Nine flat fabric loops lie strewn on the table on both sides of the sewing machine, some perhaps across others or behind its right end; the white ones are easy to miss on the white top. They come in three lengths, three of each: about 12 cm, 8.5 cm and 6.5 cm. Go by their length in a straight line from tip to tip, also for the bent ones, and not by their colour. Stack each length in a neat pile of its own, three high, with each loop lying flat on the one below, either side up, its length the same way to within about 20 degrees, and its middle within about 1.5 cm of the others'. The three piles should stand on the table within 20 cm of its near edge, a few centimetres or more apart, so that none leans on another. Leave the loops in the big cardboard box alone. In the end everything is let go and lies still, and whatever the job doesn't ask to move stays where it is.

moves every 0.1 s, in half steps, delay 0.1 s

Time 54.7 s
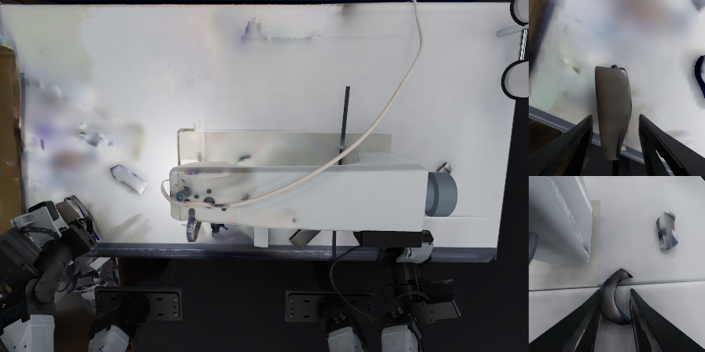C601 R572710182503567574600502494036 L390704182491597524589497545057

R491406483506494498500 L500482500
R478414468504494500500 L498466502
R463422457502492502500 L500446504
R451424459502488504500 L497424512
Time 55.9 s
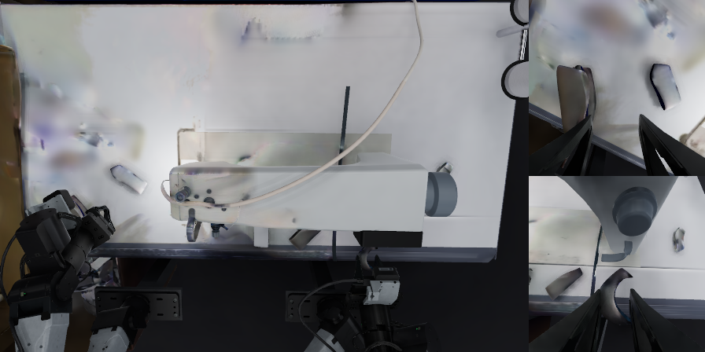C601 R548688170499573568600497504036 L404698189490597521584497554057

R454486505503512508500 L524488568515454511500
R463488508505514508500 L523490570517454511500
R475492510506518506500 L523494572519454511500
R481490513508520507500 L525496572519456513500
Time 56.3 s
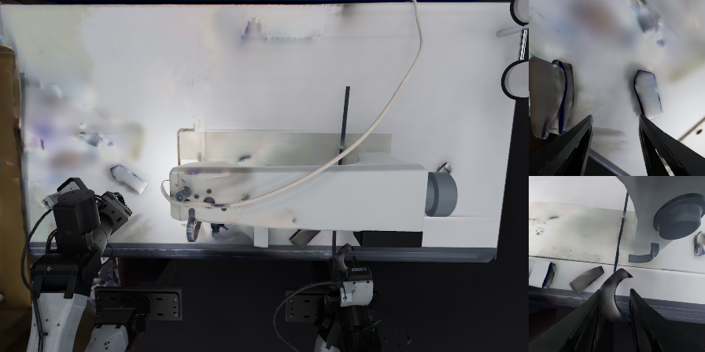C601 R537688169495575566600498510036 L411700196484597519575500566057

R483488517512520505500 L524500568519458511500
R485482521514520505500 L522502566517460511500
R484480525518520505500 L509512553517468509500
R482476529520522507500 L497520540515476509500
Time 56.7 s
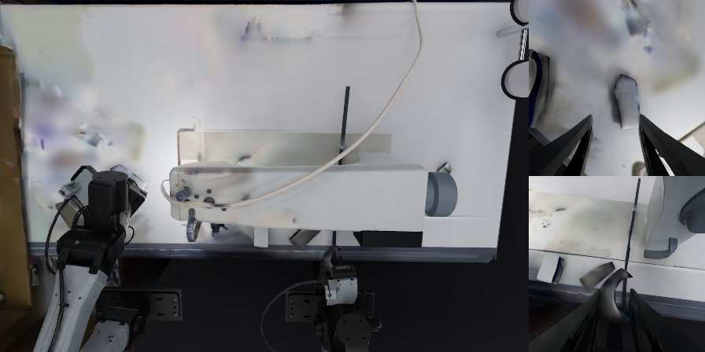C601 R531690168494577563599498512036 L417703203477596518565501576057

R474478530519520509500 L490512529514484507500
R468478532519520509500 L487504521512488507500
R456482533519522511500 L487500515510492507500
R446482534521522513500 L487500509505492508500
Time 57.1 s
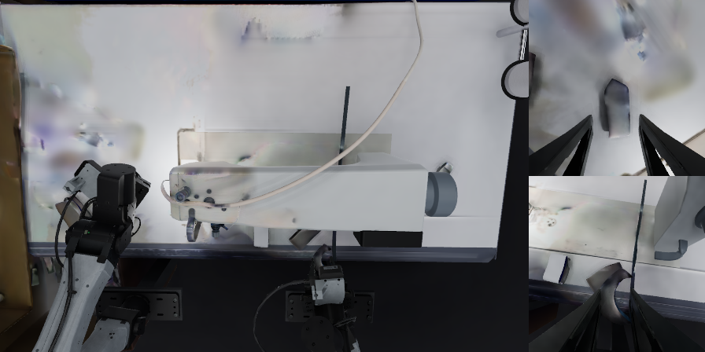C601 R526690168495577564599495513036 L418705206476595521561498580057

R431484538523522518500 L487500507505492508500
R423484539525522520500 L487498507503492508500
R413488536524520524500 L489498507504496506500
R406490534524518526500 L494500504
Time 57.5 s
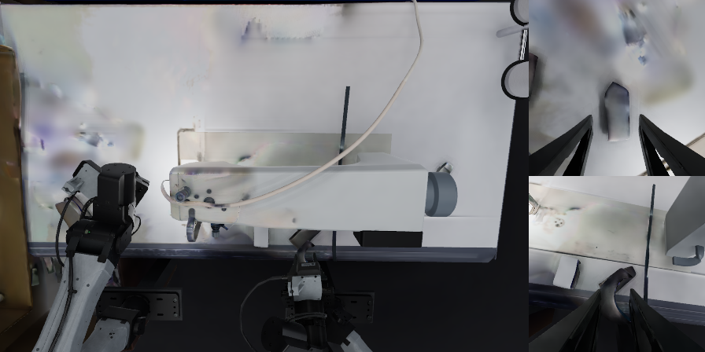C601 R517692169499575566599490513036 L417705206474594522559498581057

R400492533524516528500 L498498504
R398492531524514528500
R416484528520512529500
R420480527520510533500
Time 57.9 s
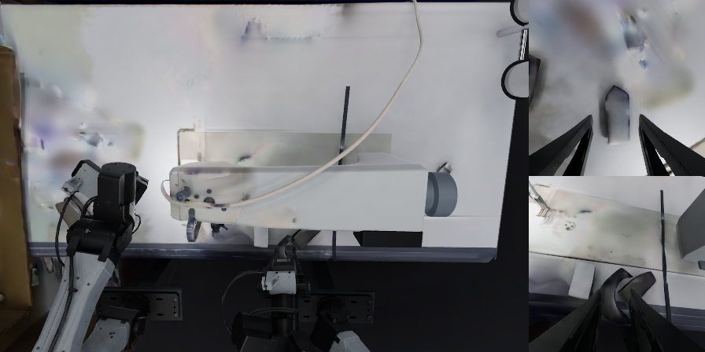C601 R507697171503571570599486510036 L416705207472593523558498581057

R422478525518508533500
R422484521516506529500
R431484519512506527500
R445486518510504525500
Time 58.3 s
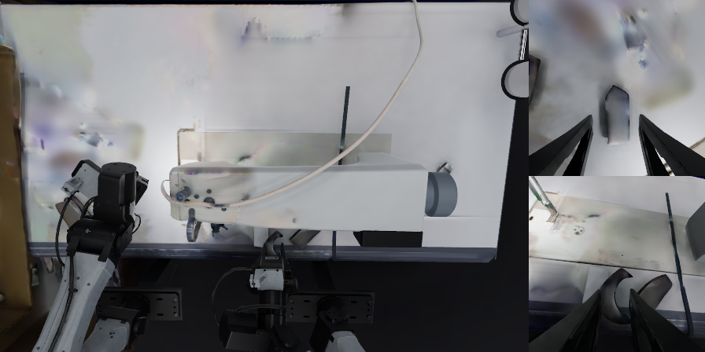C601 R501699172503568573599489507036 L417705207472593523558498581057

R453484517510504527500
R461490513509504523500
R467498512507502518500
R473504510505502516500
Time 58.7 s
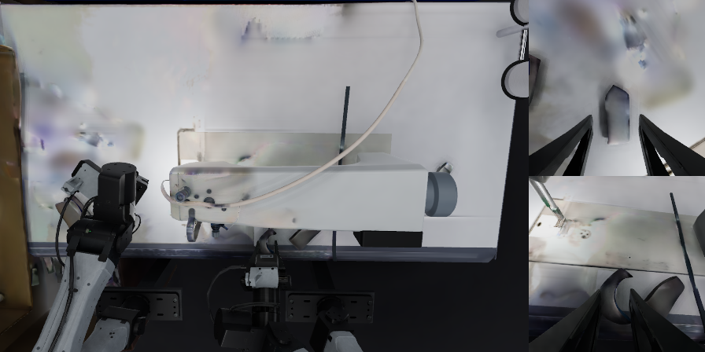C601 R497700173500567575600493506036 L417705207472593523558498581057

R477508509505502514500
R482508507505502512500
R482502507505502512500
R482496507505502512500
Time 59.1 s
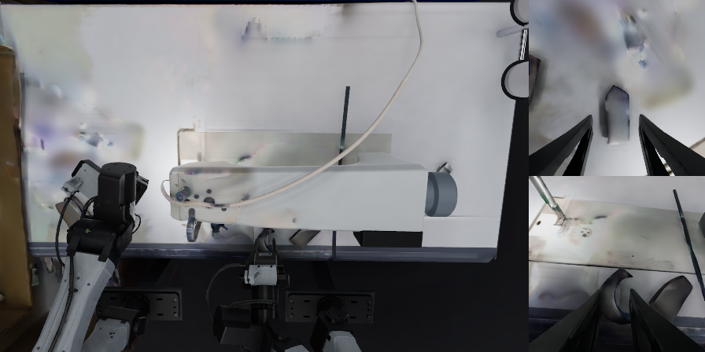C601 R497702173500566575600494506036 L417705207472593523558498581057

R482492507505502512500
R484492507503502510500
R486492507503502510500
R486492507503502510500
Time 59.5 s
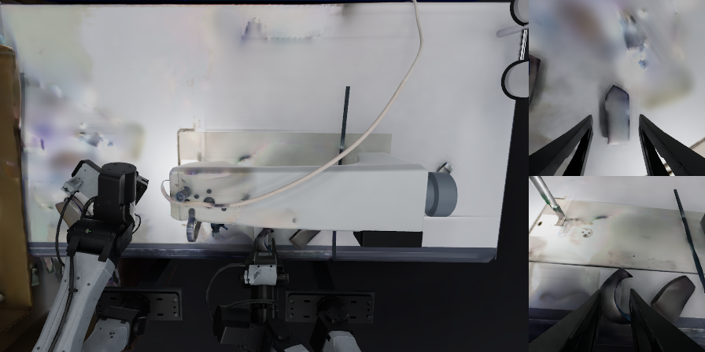C601 R496703173499566575600495506036 L417705207472593523558498581057

R488494505503502510500
R490494505502502506500
R496496504
hold
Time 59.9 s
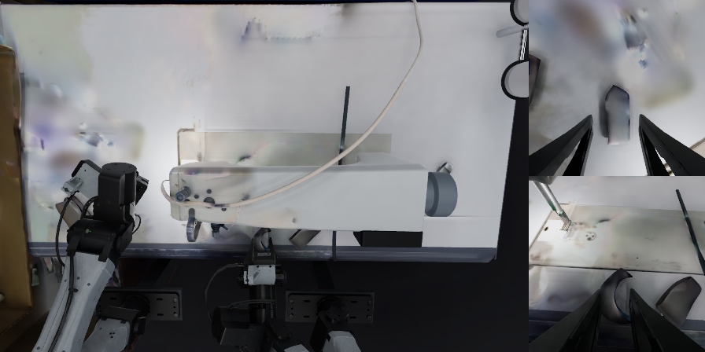C601 R495702174497565576600499505036 L417705207472593523558498581057

hold
R496498500
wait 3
R498496502
hold
R498498500
R496498500
hold
hold
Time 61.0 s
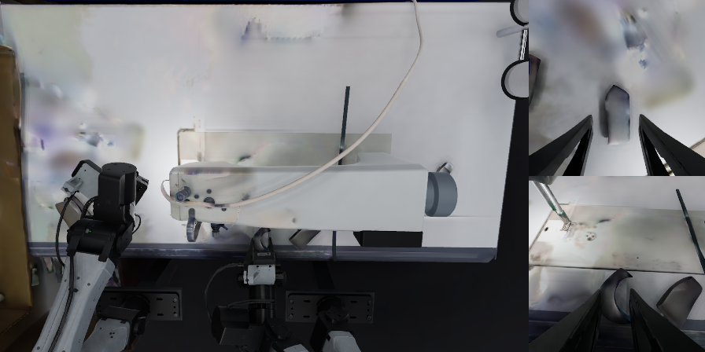C601 R495702174497565576600499505036 L417705207472593522558498581057

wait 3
R502506502 L502510500500498500500
R502510502 L504518500
R500512502 L506524500500496500500
R502512504 L506526502
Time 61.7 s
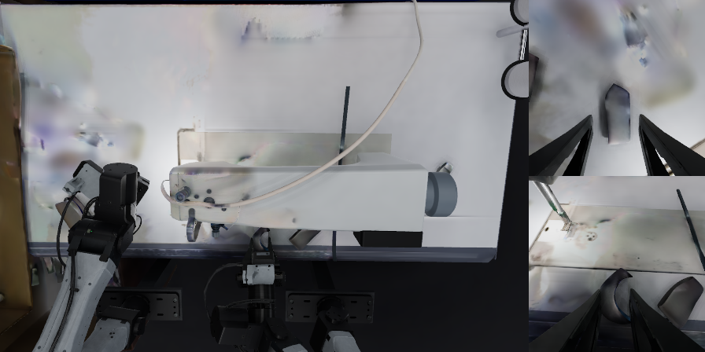C601 R494702174497565576600499505036 L417706206472593522558498581057

R502514504500502500500 L504526502500494500500
R506516502 L502524504
R506518500 L500522504
R506514500 L500522504
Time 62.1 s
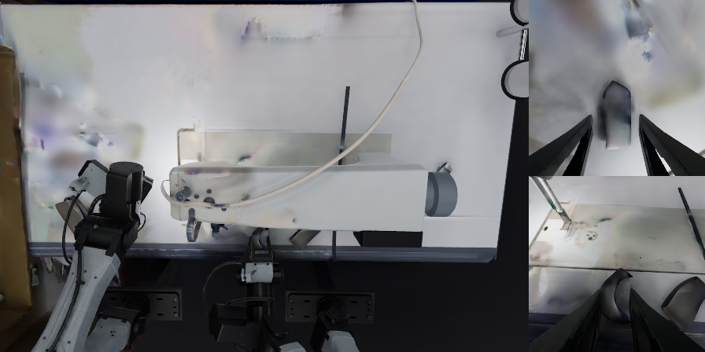C601 R493703174497565576600499504036 L418709206472594521557498582057

R508512501 L500516504502496500495
R510510499 L500512504502498500495
R512510499 L498508504500498502494
R512512499 L498506502500498502494
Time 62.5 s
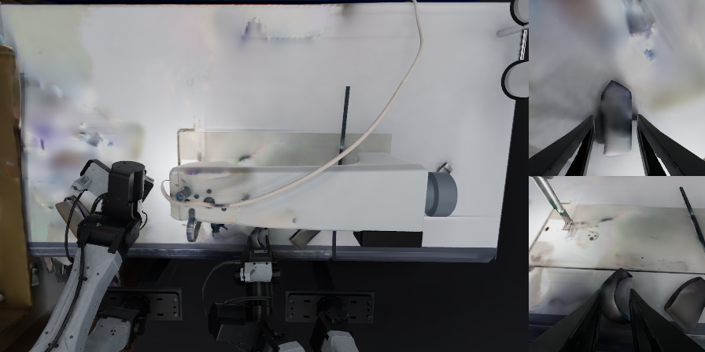C601 R493704175497565576600500504036 L418711206472594522557498582052

R512512499 L498506502500498502494
R512510499 L498504502500498502494
R510508499 L498504502500498502494
R506504500 L498502502500498502494
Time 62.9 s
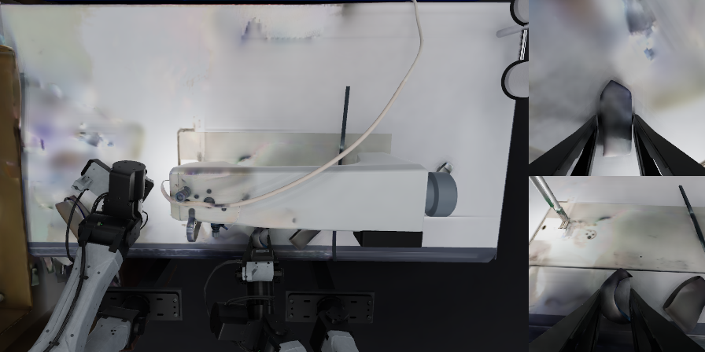C601 R494705174497565576600500504036 L418712206472594522557498582043

L496500502500498502494
L496500502500498502494
L496500500500500502494
L496500500500500502494
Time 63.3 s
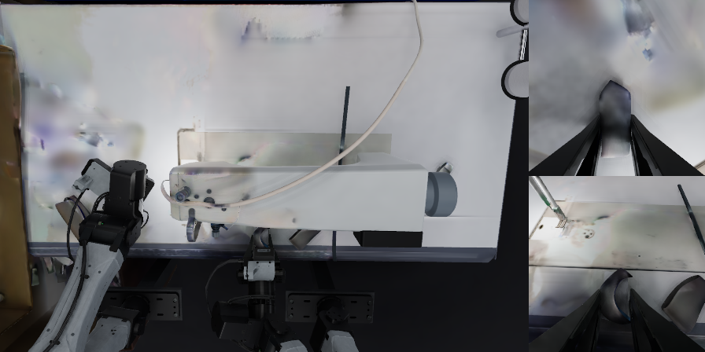C601 R494705175498565576600500504036 L418712207472593522556497583035

L496500500500500502494
L498500500498500500494
L498500500498500500494
L498500500500500500495
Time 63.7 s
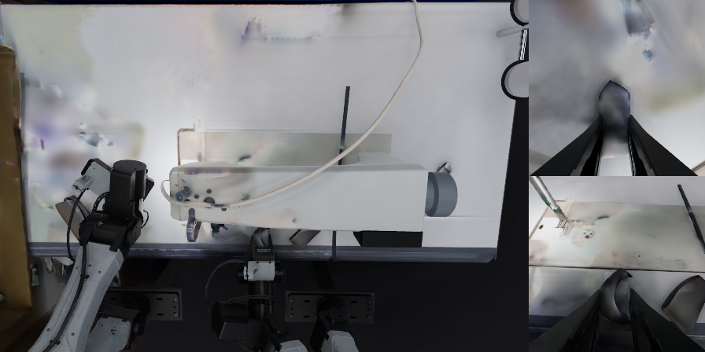C601 R494705175498565576600500504036 L418712207472593523556497583030

L500500500500500500495
L500500500498500500507
hold
hold
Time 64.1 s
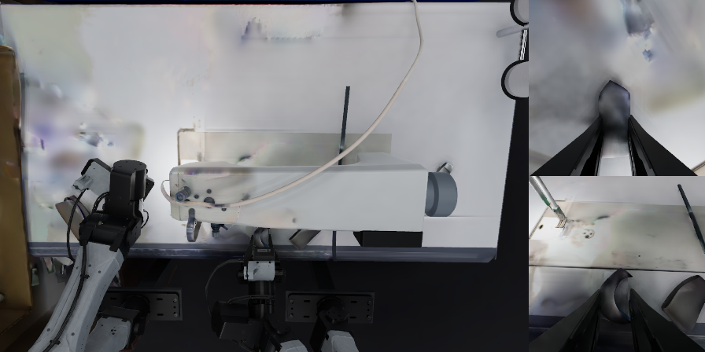C601 R494705175498565576600499504036 L418712207472593523556497583030

hold
hold
R498500500500498500526 L500480498
R498500500500498500526 L500462498
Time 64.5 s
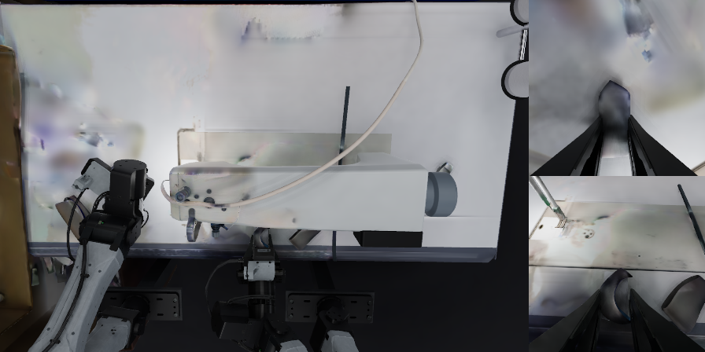C601 R494705175498565576600499504041 L418712207472593522556497583030

R498500500500498502515 L502440494500504500500
L505420492504508500500
R498476500 L512412477506520500500
R496452500 L518408467510532501500
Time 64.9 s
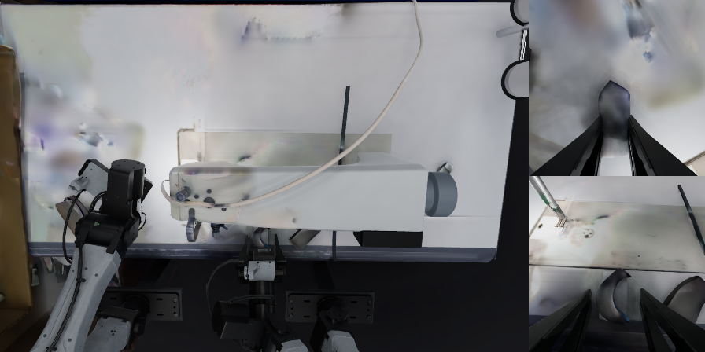C601 R495705175497565576600499504061 L418707206471594520557500582030

R512438497496500500500 L525416454508544503500
R526434498492500495500 L528430442506550504500
R557458494484500493495 L529446430502552506500
R579480487479498489495 L531454430502552506500
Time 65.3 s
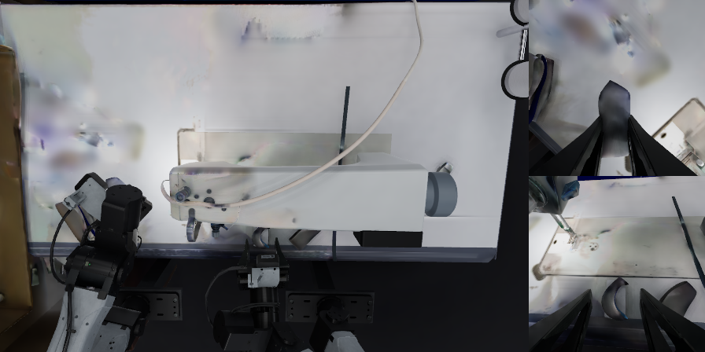C601 R496696176495563577600505503060 L422695201475592530571496571030

R589498482475494486494 L537458432504550506500
R594514478471490484495 L540462435506550506500
R594528474469488482500 L544468437508548507500
R588530470469486484500 L544472439510544507500
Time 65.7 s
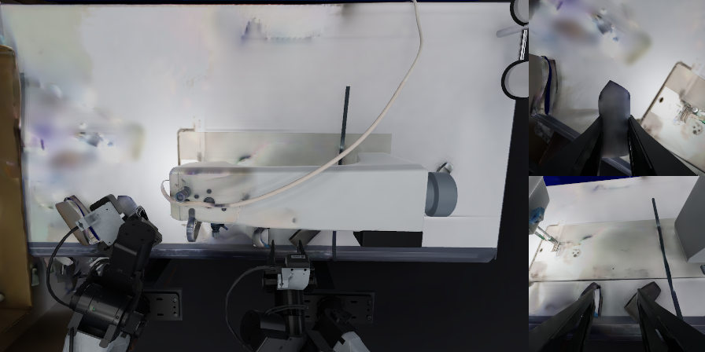C601 R510691177498567574600506497053 L429689192482591538586496550030

R576530469471484486500 L546478443510538507500
R566528468473482488500 L545482449512534507500
R552528469475478490500 L547488453514530505500
R540524473476476494500 L547490457514524503500
